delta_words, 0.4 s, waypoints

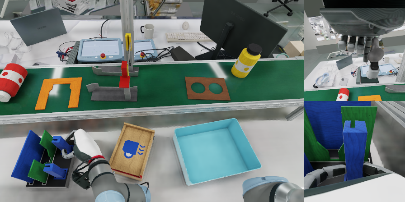R -325 732 256, -93 37 0, -1 -1 100, 25, tips -26 99 206, -24 142 210, -33 93 138, -54 91 136, -77 93 132. L -385 223 433, -1 100 1, -7 -1 100, 42, tips 5 98 201, 7 160 202, 21 107 130, 41 110 127, 63 116 119. Camera 825, 4 83 56, 100 -5 0

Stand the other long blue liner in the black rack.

R left 2 down 6 near 2 tipaway 0 close 25t500500500i500500500m500500500r500500500 L up 1 tipaway 0 open 6t500502499i500499500m500500500l500500500
